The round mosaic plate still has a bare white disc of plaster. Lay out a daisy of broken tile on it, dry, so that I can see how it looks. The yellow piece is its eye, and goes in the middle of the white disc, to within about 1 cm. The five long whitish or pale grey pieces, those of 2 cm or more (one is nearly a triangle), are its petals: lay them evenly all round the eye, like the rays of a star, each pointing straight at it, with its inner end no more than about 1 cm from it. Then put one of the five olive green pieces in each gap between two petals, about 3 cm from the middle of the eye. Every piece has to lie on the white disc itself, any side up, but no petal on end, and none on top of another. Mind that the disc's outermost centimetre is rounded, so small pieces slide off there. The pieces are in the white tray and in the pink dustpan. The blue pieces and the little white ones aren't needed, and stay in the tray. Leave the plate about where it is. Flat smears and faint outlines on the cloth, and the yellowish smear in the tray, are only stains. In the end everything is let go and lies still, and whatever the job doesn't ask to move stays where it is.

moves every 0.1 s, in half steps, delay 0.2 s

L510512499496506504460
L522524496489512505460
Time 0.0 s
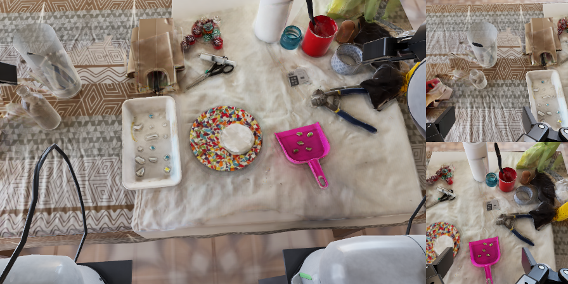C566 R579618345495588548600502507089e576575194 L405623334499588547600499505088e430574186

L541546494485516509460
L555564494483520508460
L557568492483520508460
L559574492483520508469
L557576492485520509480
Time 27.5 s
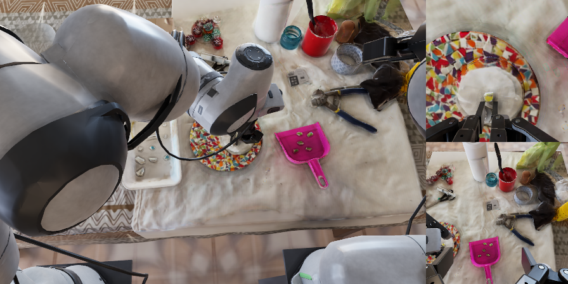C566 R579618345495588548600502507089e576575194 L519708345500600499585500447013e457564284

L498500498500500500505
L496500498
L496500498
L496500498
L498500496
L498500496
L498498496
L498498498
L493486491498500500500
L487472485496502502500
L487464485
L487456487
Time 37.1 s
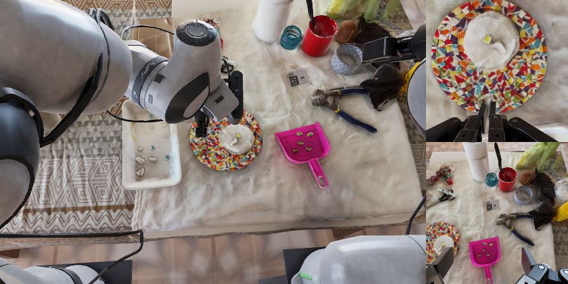C566 R579618345495588548600502507089e576575194 L498698349503600499495499400008e442555278

L563510510501516508492
L555510512501516508492
L539516510501514508492
L521520510503512508492
L505528509503508508492
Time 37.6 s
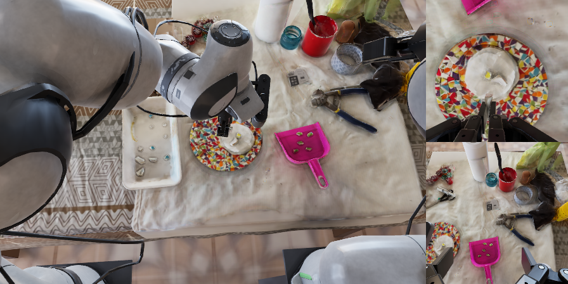C566 R579618345495588548600502507089e576575194 L512699349503600499484499401008e447558282

L497532508503504506492
L495524508503502506492
L495522510504502504492
L497520512506502505492
L497516512506502505492
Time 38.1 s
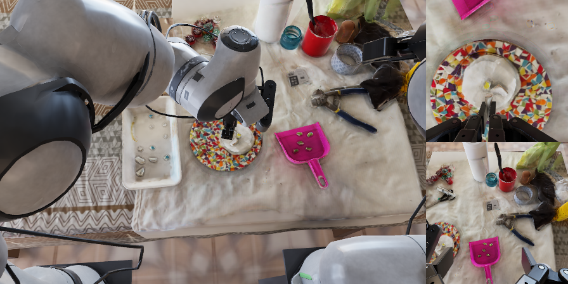C566 R579618345495588548600502507089e576575194 L514703349502600498481498402008e449561285

L495512512506500505492
L495508512506500505492
L495504512506500505492
L495502512506500505492
L495502512506500505492
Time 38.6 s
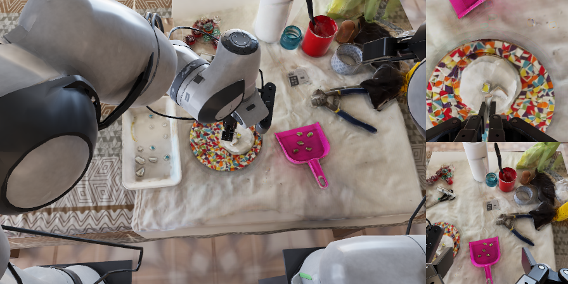C566 R579618345495588548600502507089e576575194 L514705349502600497480497402008e450562287

L495502510506500503492
L497508506
L500514502
L498518498
L498520498
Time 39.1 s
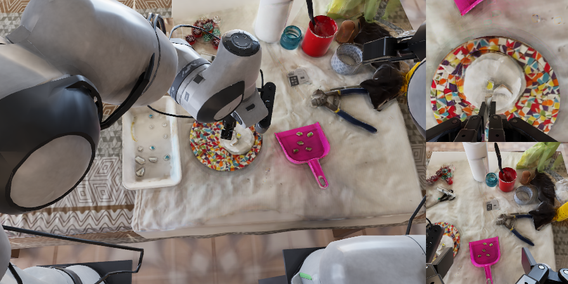C566 R579618345495588548600502507089e576575194 L514705350500600500479500402008e450563287

L498516498
L498510498
hold
hold
hold
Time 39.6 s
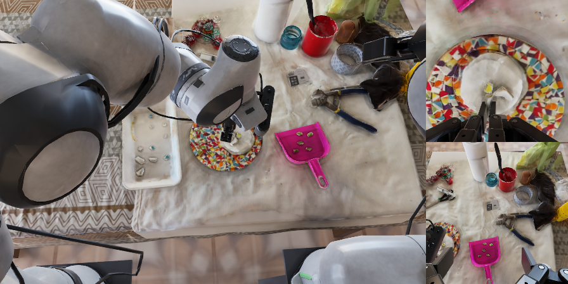C566 R579618345495588548600502507089e576575194 L514708350500600500479500402008e451564288

L500500500500498500514
L500498500500498500511
L500498500500498500511
L500498500
L500498500
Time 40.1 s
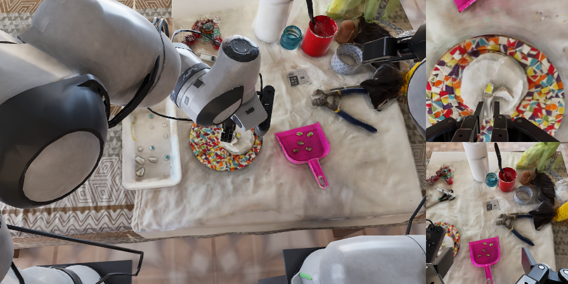C566 R579618345495588548600502507089e576575194 L514708350500600500480500402018e451564288

L500498500
L500498500
L500498500
L500498500
L500498500
L500498500
L493486491498502502500
L487474485496502504500
L486466484
L487460485
L468450477498500502500
L447444468496496502500
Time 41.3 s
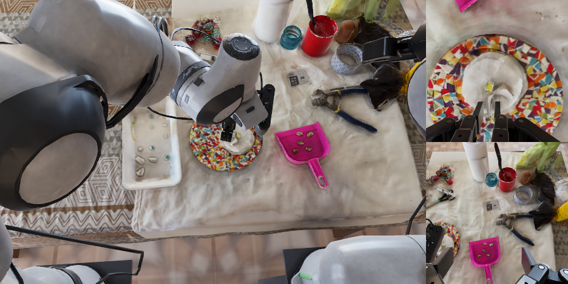C566 R579618345495588548600502507089e576575194 L513707351500600500481500402019e451563287

L420452458496494502500
L399464449496492500500
L387474444496492500500
L407482448496496498500
L411486451496498496500
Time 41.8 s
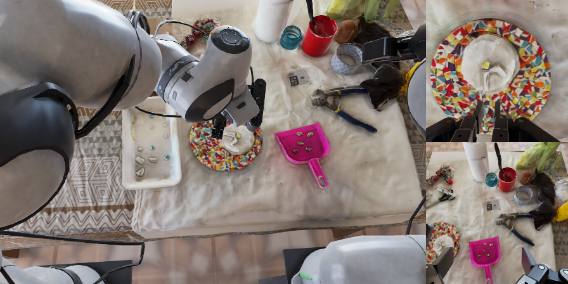C566 R579618345495588548600502507089e576575194 L505700349498600501484500401019e446558281

L411488451498498496500
L403490450498496496500
L416490457
L412490457500498496500
L410490457500498496500
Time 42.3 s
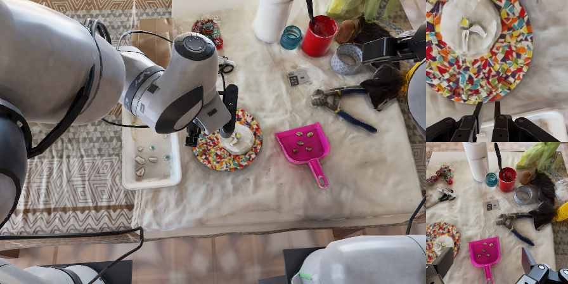C566 R579618345495588548600502507089e576575194 L489700343497600499489499401019e440553274

L402490454500496496500
L418490459
L418504459501496494500
L424516460501496494500
L425526462500496496500
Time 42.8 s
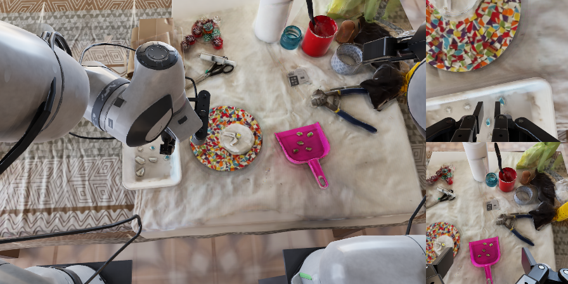C566 R579618345495588548600502507089e576575194 L474700338498600499493499400019e435550268

L441532468
L456534475500498496500
L474524483
L485528488
L491530493
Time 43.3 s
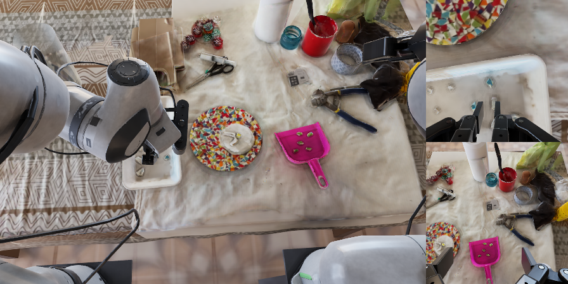C566 R579618345495588548600502507089e576575194 L464705333499600500498500400019e433550267

L492526495
L490528495
L490526495
L490522497
L490516497
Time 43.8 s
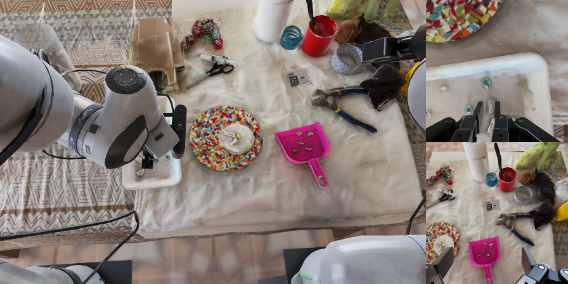C566 R579618345495588548600502507089e576575194 L464708333500600500498500400019e434550270

L490510497
L490506499
L492506499
L492504499
L494504497
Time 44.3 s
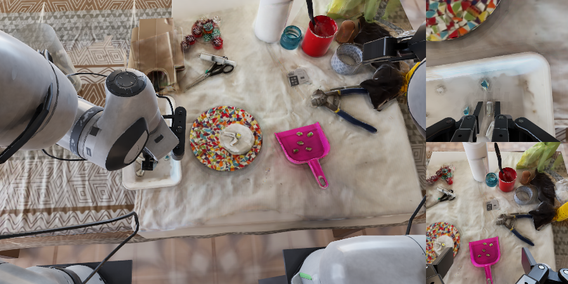C566 R579618345495588548600502507089e576575194 L464710332500600500498500400019e434551272

L496508498
L500512496
L502514496
L502516496
L502512498
